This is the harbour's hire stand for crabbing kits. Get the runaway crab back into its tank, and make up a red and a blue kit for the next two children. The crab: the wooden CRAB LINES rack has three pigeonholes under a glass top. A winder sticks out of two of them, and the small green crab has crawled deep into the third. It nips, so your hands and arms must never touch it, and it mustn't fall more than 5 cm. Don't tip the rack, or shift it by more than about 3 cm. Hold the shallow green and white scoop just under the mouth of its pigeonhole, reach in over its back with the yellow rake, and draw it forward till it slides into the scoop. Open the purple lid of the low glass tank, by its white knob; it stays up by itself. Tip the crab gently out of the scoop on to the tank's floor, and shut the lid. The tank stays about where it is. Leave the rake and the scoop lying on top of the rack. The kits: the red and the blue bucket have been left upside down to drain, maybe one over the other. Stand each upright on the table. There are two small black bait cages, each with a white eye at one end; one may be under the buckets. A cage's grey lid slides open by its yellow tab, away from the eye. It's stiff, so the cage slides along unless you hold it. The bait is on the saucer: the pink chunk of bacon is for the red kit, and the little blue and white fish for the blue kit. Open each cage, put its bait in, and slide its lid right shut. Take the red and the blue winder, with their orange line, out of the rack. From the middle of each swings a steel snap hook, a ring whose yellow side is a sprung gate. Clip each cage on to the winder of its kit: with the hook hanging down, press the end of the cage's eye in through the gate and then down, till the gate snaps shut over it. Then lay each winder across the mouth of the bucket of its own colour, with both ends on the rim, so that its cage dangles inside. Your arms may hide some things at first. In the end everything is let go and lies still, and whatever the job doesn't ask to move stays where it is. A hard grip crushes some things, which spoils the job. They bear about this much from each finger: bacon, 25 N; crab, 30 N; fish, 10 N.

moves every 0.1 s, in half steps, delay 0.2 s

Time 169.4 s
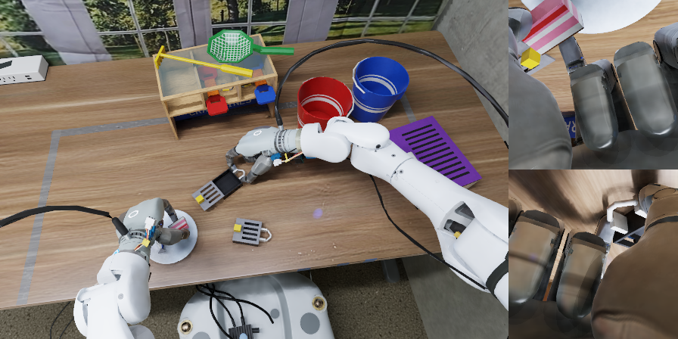C561 R490689348477595479566500425027e582611281 L459676311520598502433512573024e420631193

L546506561504500505500
L546504561504500505500
L546502561504500505500
L547504562504500505500
L545504559504500505500
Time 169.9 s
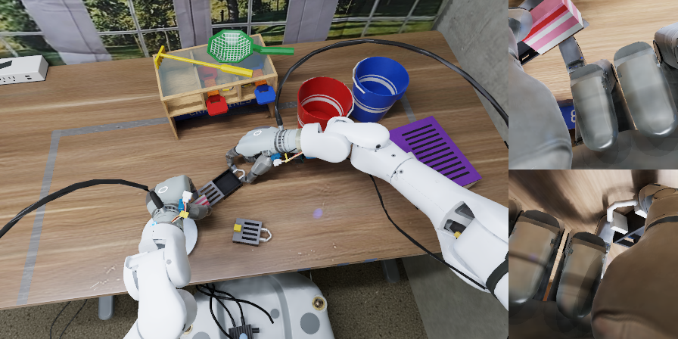C561 R490689348477595479566500425027e582611281 L469677325516598506432507573024e430636208

L542506561505498506500
L541510564507498505500
L531508542
L517512525
L511518520503500503500
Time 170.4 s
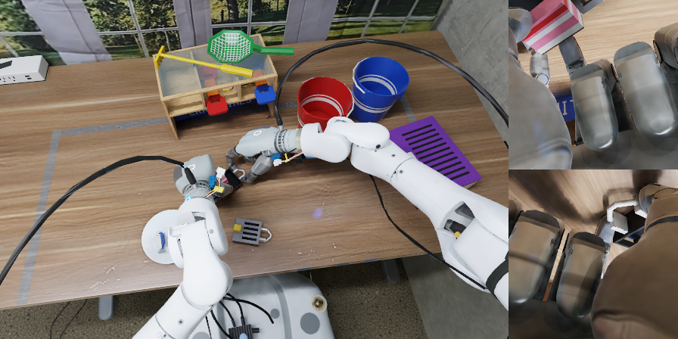C561 R490689348477595479566500425027e582611281 L479679338513599510431502572024e441638219

L508526514
L504530505
L500520500498500501512
L499510498497500500512
L500502500500500500506
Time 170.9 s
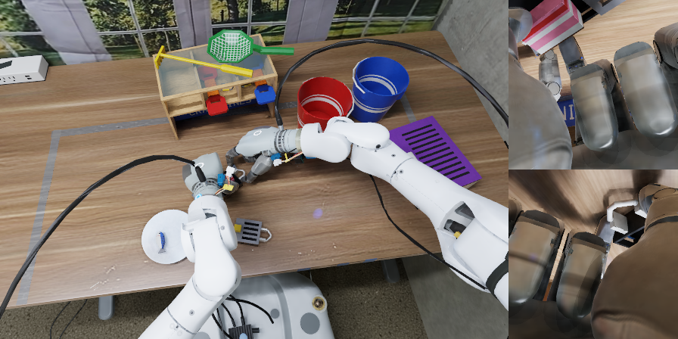C561 R490689348477595479566500425027e582611281 L481684341512599510431500573026e444638221

hold
hold
hold
hold
L500478500
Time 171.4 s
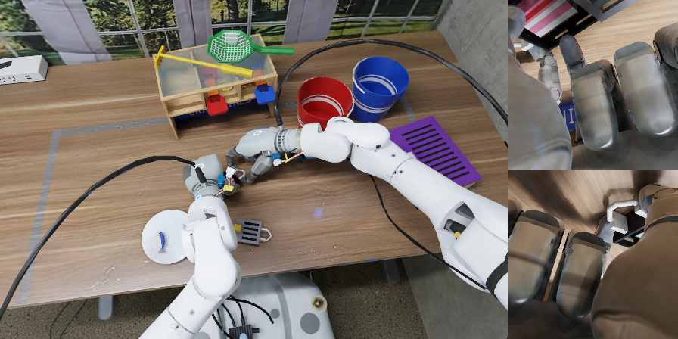C561 R490689348477595479566500425027e582611281 L481684341512599510431501573031e444638221

L500458500
L503442503
L504440505
L504462505e502498506
L503484503e506500501
hold
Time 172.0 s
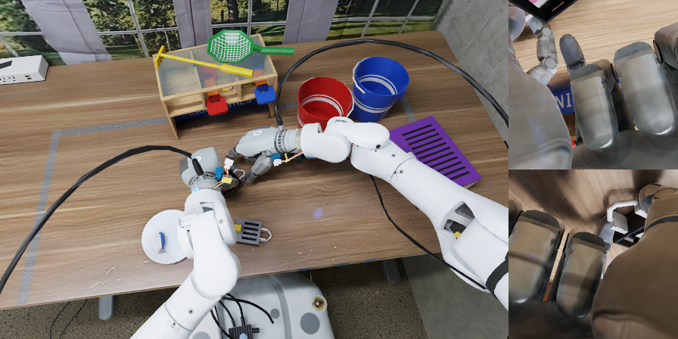C561 R490689348477595479566500425027e582611281 L481674341511599511431500572031e442637223

hold
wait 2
L477506480
L454512462502502499500
L452514462
L453514461502504499507
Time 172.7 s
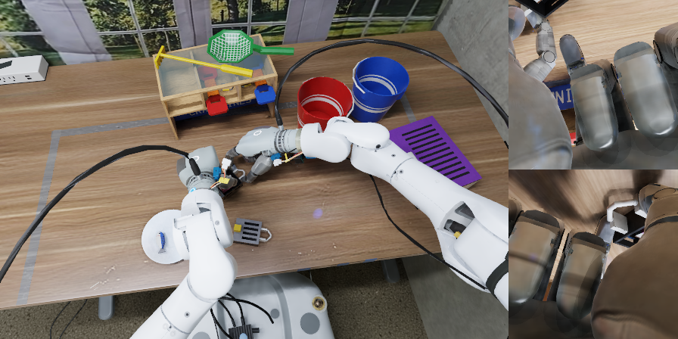C561 R490689348477595479566500425027e582611281 L477675337512599511432501573031e440637219

L451514458503504500507
L452512466
L471518477
L482520484502502499500
L486528488
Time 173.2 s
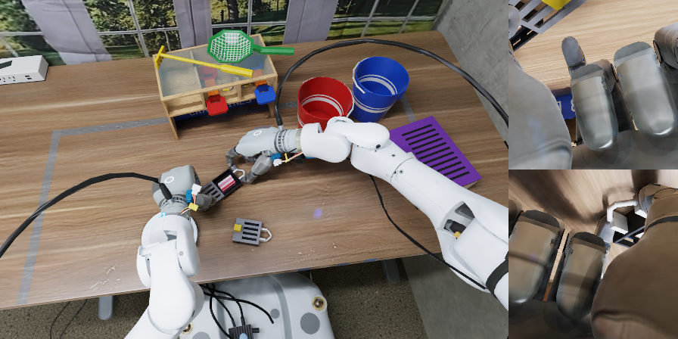C561 R490689348477595479566500425027e582611281 L467678329513598512433500574037e431637208

L492532493
L497520500498500501462
L499510498498500501462
L501500502500500500492
L501500502500500500492
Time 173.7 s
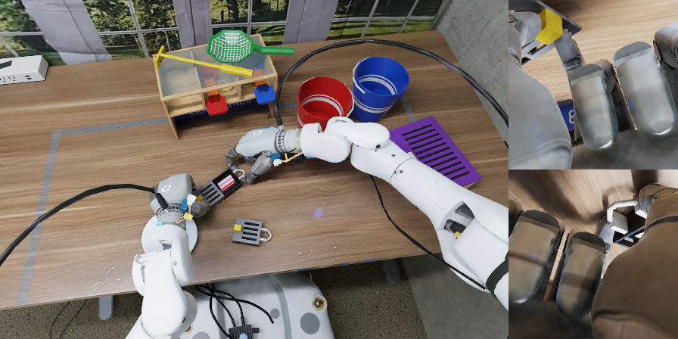C561 R489689348477595479566500425027e582611281 L465683328513599512434500575011e431637205

L501500502500500500492
L514500514
L530500527
L538500534
L538500534
L536500532
L532500531
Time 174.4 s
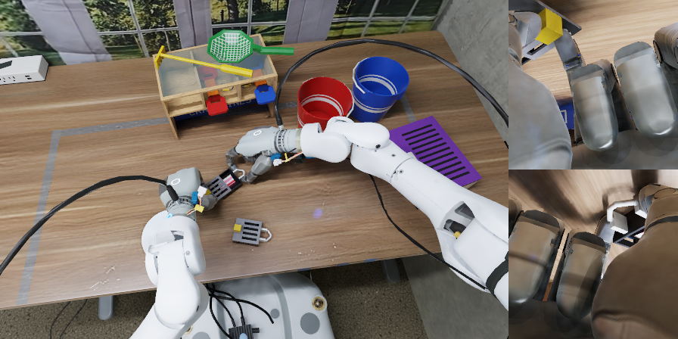C561 R489689348477595479566500425027e582611281 L471683333513598512434500575011e435637210

L521500519
L514500514
L513500513
L508500509
R496500495 L504500505
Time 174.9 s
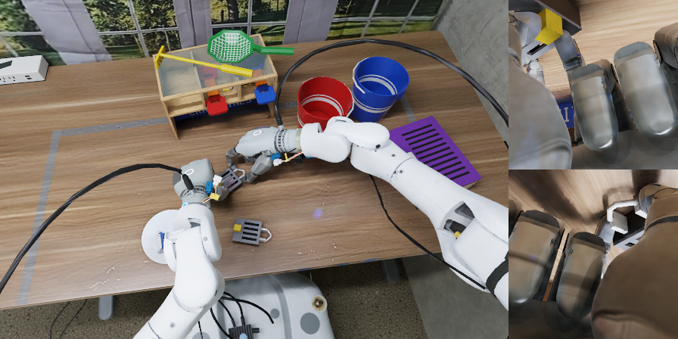C561 R490689349477595480565500424027e582611281 L477684338513598512434500575011e439638216

R495500494 L503500503500500500535
R495500494 L503500503500500500535
R498500494 L503498500500500500523
R504500505 L503498500
R505500506
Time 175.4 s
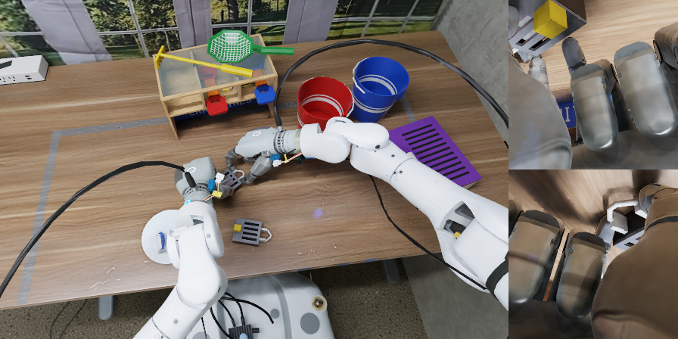C561 R489689347477595479566500425027e582611281 L477684338513599511433500575040e440638217

R504500505
R504500505
R503500503 L500476500500500500525
L500452500500500500525
L498458504503502500513
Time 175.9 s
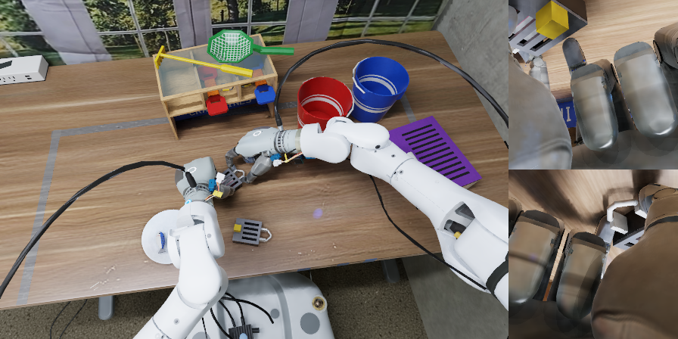C561 R489689348477595479566500425027e582611281 L477683338513599511433501575052e440638217

L500482503
hold
hold
hold
R500500500500500500523 L499502498500500500505
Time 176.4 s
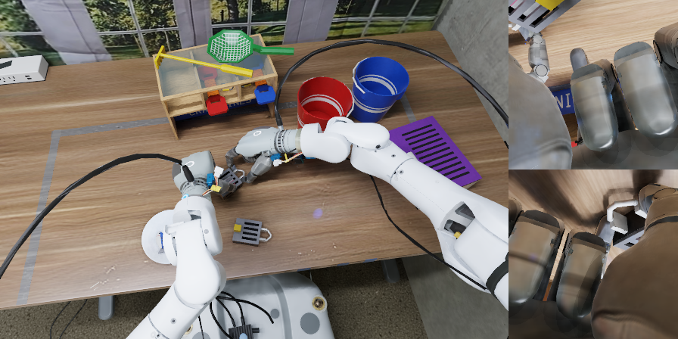C561 R489689348477595479566500425027e582611281 L477677339513598512434500575063e438637218

R500500500500500500523 L500502500500500500505
R500500500500500500518
hold
hold
hold
hold
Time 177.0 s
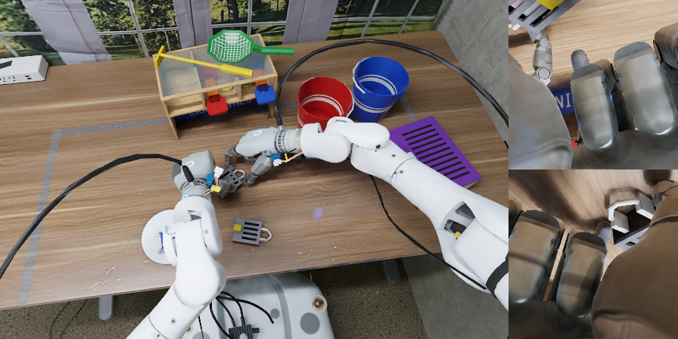C561 R489689348477595479566500425044e582610281 L477677339513598512434499575067e438637218

R514478512
R528456526
R527454530
R520452528509496498500 L500500500500500500508
R520452522513490497500 L500500500500500500508
R513448523522484495505 L509506505490500510505
R506452521531480493505 L519514511481500521500
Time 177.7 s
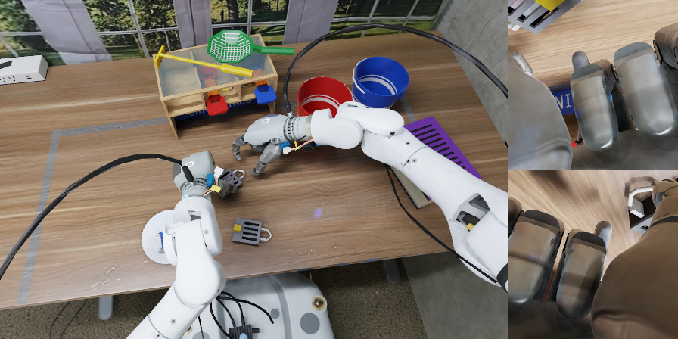C561 R496680353479596482568501427044e586607283 L477677339513598512434499575074e439637221

R500456516532478492506 L528512519482502522500
R499458511531478493500 L525510521483502521500
R499458511531478493505 L514520512490502513500
R500458510532478492500 L508524509497500505500
R499458511532478492505 L500534503
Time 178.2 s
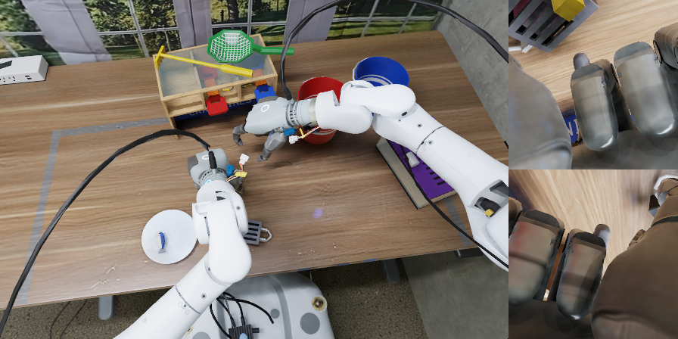C561 R498671358488599506580513442052e590601285 L482682341497600497434500575075e444635231

R498458510532478492500 L500534500
R500458510532478492506 L499522498500500500460
R500458510531476493500 L499508498500500500460
R496460511531476493505 L498500501500500500460
R492464512531478491500 L498498501500500500460
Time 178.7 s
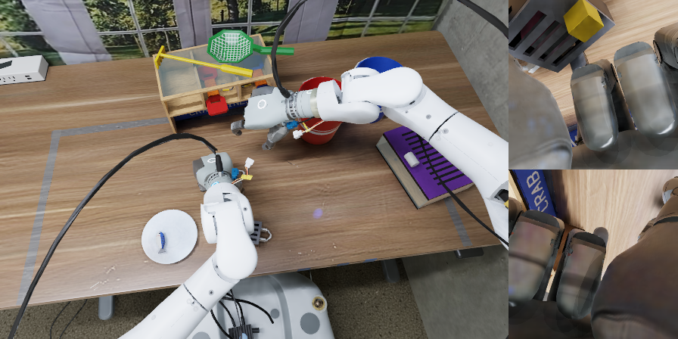C561 R499662361492594532591520463060e594596286 L482688341496600497434500575052e446635232

R486474511529480492505 L497468500500500500460
R480480511528480493500 L496438501500500500460
R485486507519486495500 L498434507
R478490508519486495500 L483440504510498497490e483502485
R470492514523482494500 L464444493514496492490e470510463
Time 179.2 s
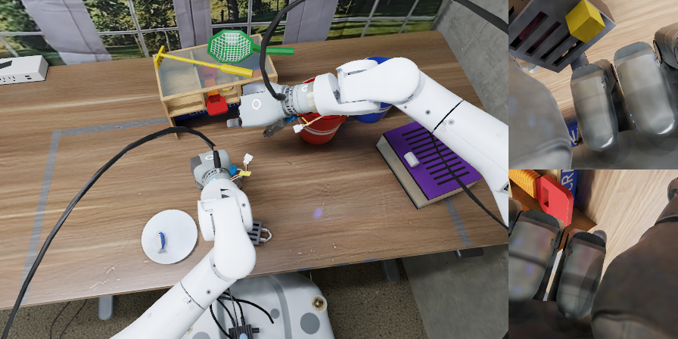C561 R497656364491585552597520484065e595593287 L481680341496600496434500575052e444635231

R471494508517484496500 L464458490511496491490
R471494508517486496500 L456466487515494490490
R473498514521486494500 L446466484520494487490
R469498509519486495500 L437470479518492488490
R466498509519486495506 L435466480518492488490
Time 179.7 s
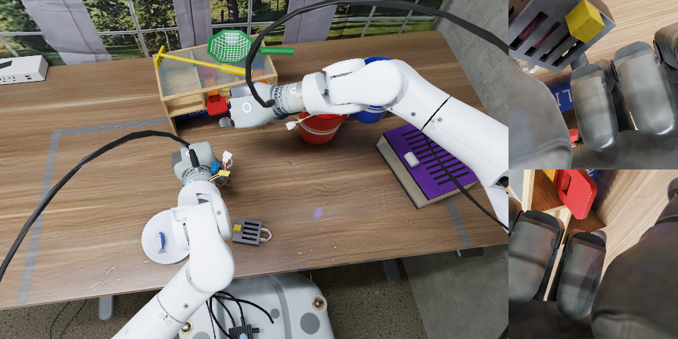C561 R491656369488574566599516500065e592592289 L472670338504599509432496573052e437636223

R466498512522484495506 L435464480522492485490
R468498511519484495500 L434466479521492488490
R472500513519486495500 L434468479520492489490
R470500514521486494500 L434466479520492487490
R470502511519486495500 L433466480518492488490
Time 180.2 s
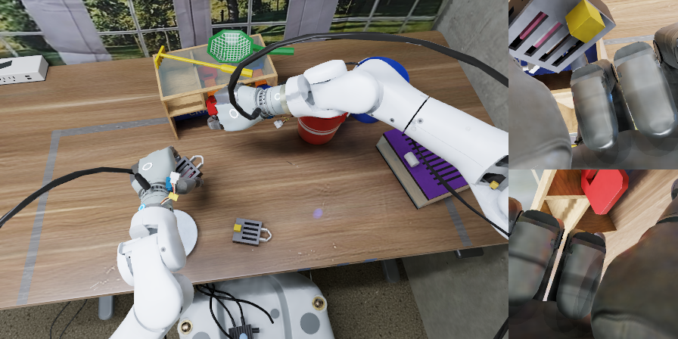C561 R484655372483562577598510514069e588592291 L458663334515595527427492568052e428635206

R469500512521486494500 L430466479520492489490
R470500514521486494500 L430466479521492488490
R472500510519486495500 L434470479518492491490
R484502505510490497500 L455480485511494494490
R493502501 L466482489509496495490
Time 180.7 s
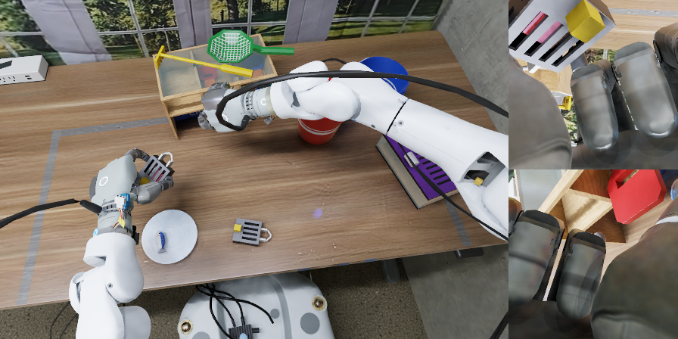C561 R477655376475548584596501528069e584592293 L443655330523587543422490562052e426633189

L470482491511496494490
L467482491511496494490
L472486491507496497490
L477486493506496498490
L483488495505498496490
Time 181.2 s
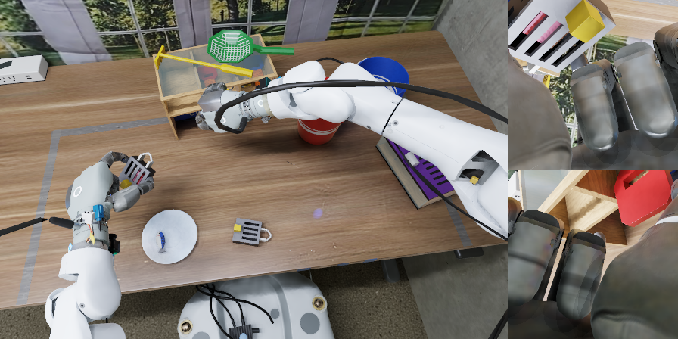C561 R476655376474547584596500529069e582592293 L436651328525582551420489559052e426632181

L485488497505500496490
L483488498506498498490
L483490498506498498490
L488494497
L490496498
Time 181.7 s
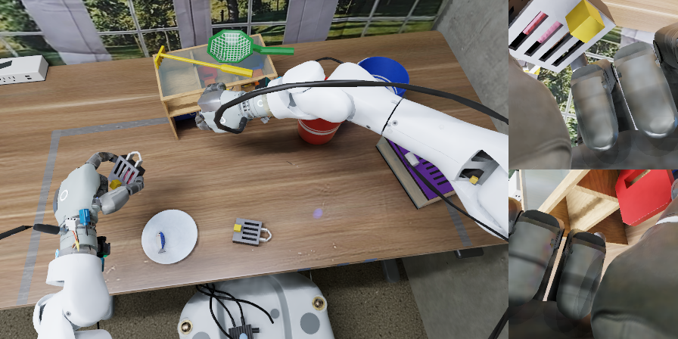C561 R476655376474547584596500529069e582592293 L433649327528579554419489557052e427631179

L496496498
hold
hold
L501496502
L501496502
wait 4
R498514514500504500500
R496526527
R497530528500504500500
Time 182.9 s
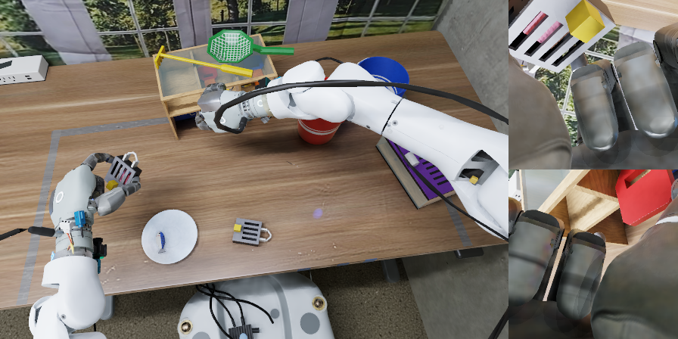C561 R476656377475547585596500529070e581592293 L431649327527579555419489557052e427631178

R502530524
R501518514500502500460
R502508506499502498460
R503502500500502500460
R502502499500500500460
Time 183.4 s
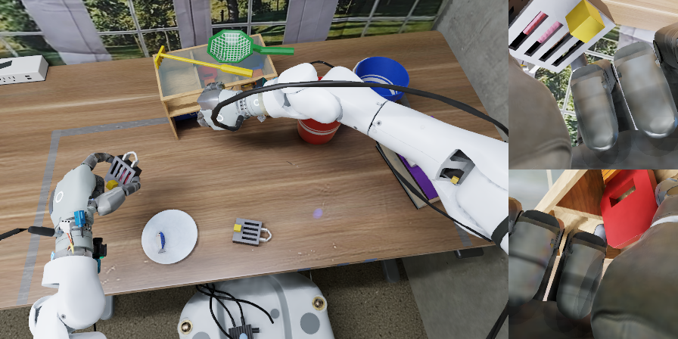C561 R475660382476547585596500527048e576593294 L431649327527579555419489557052e427631178

R502502499500500500460
R502502499500500500460
R502496490 L507500505514494492490
R505490481 L512502511526490484490
R512488457 L515516509527490479490
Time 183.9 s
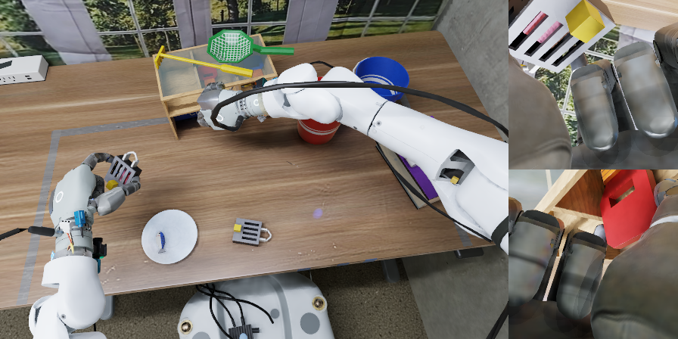C561 R475660381477547585596500527048e579593293 L432646328528576559418487555052e430631177

R515486439 L516522507527490479490
R515490426 L513518507525490480490
R514492422 L516520507523492481490
R509494441 L511514507517494486490
R506492441 L510512510517494486490
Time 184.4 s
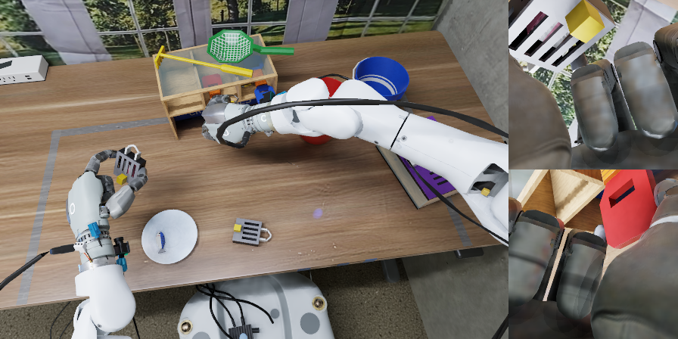C561 R480658367477547585597499526048e589594289 L435648331533553578411489545052e440634177

R513488436 L510506510522492485490
R512490442 L512510508517494486490
R504490451 L513512510520494484490
R502486458 L514508514526492482490
R502484458500502500490 L518510516528492480490
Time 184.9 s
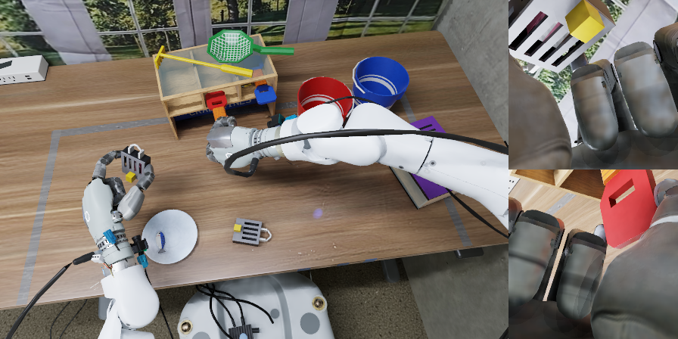C561 R483657354477547585596500526048e599594284 L437648333534534588408492538052e447637183

R502484458 L518508516526492482490
R478468463501506502490 L517508515519494485490
R458454470501512502490 L516506513514496489490
R447446473501512502490 L512502511511496491490
R447444479501512502490 L510500510506496495490e533502522
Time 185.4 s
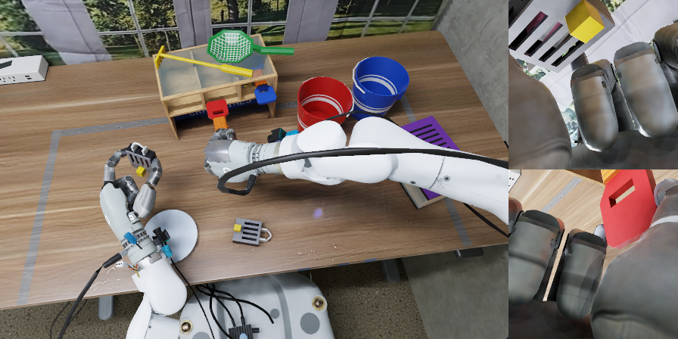C561 R481652345482548586598499520048e600595283 L441648336531511594405498532052e452639193

R446444487503514503490 L511498507505498496490e537500514
R440440486503514503490 L504498505503498495490
R458458490501508502490 L498502504
R460458491503508500490 L504498505
R455454492502514499490 L507496505e524498504
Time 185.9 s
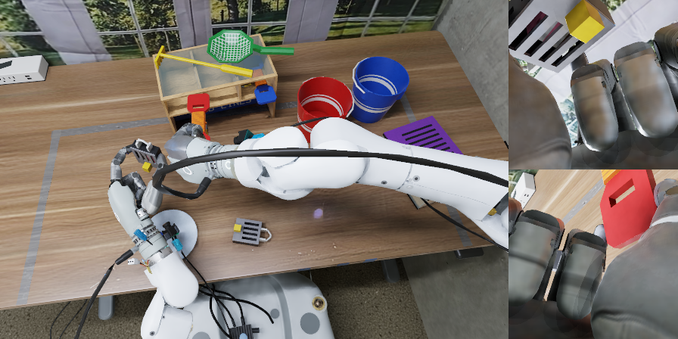C561 R468641340491548587599500510048e589597288 L443647338530505595405500530052e458640197

R439442485501514502490 L509494505e528498503
R459456494503510503490 L503496500
R462460494501510502490 L499498498
R478476498500508500490e464502506 Le496500498
R463462492501508502490 L506498501
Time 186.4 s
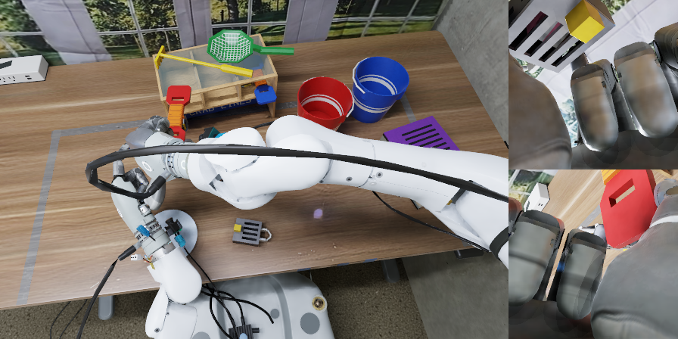C561 R459632338502547588600499499048e575597292 L444645339530505595405500530052e461639198

R462460494500514500490 L508498501
R458460490500510503490 L508496501
R480478501e474496503 L506500501e498500501
R483482501501506502490 L506500501
R475474494500508500490 L504498502
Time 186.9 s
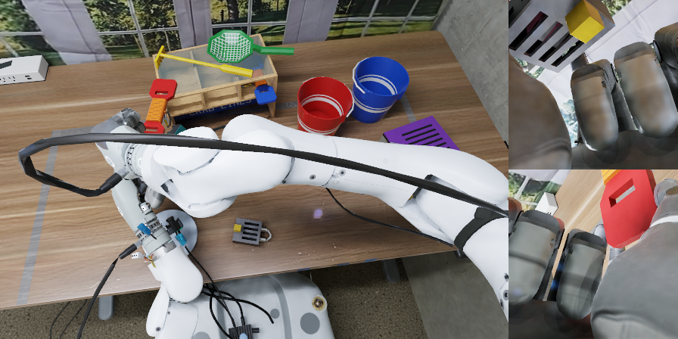C561 R450624335507547588600500492048e563597294 L445644339530505595405500530052e461639198

R470472491500508500490 L504494502
R478476498501506502490 L504496502
R483482498501506502490 L506498501
R492490499e488488504 L504500502e498500501
R492492499 L504500502
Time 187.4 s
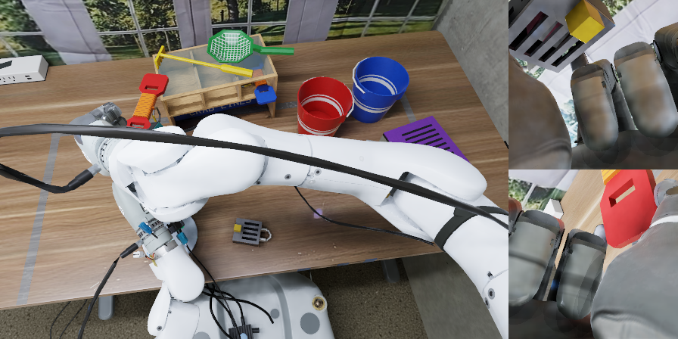C561 R445619334512547587599500486048e556595294 L446644340530505595405500530052e461639198

R491490502 L503498500
R489488499500504500490
R488488497 L503498500
R488488497500504500490
R493490501
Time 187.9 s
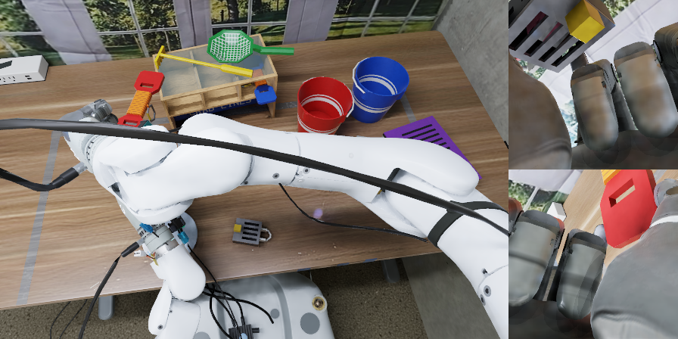C561 R442617333514547587599500484048e553593295 L446643340530505595405500530052e461639198

R496494501e497486505
Re502488506
hold
hold
hold
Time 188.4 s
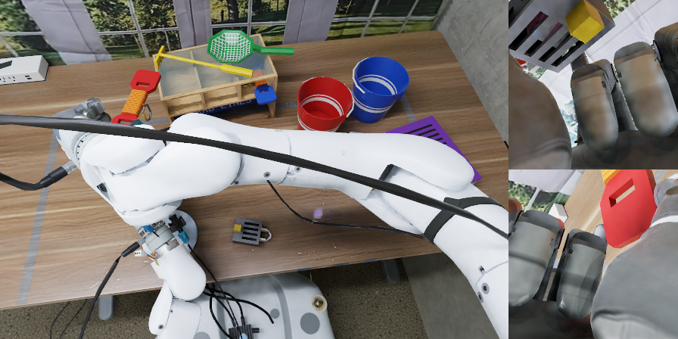C561 R441616333515547587599500483048e551592295 L447643340530505595405500530052e461639197

hold
L500484500500498497490
Re500500500 L500484500e498500494
L503472500
Re500500500 L501484502e492500493
L503480503499500498490
L501484507
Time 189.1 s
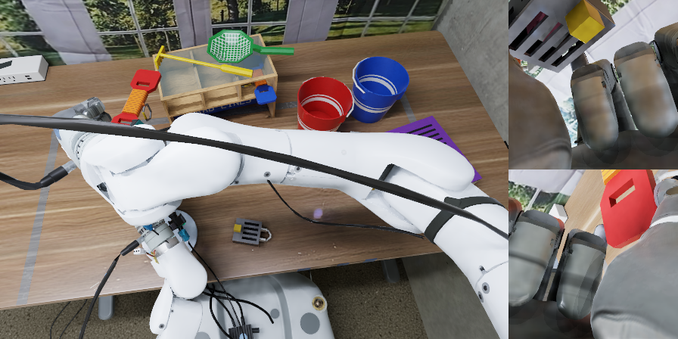C561 R441616333515547587599500483048e551592296 L447639340529504596404501529052e461639197

L503484513
L504494517
L505498519
L505500519
L505500519
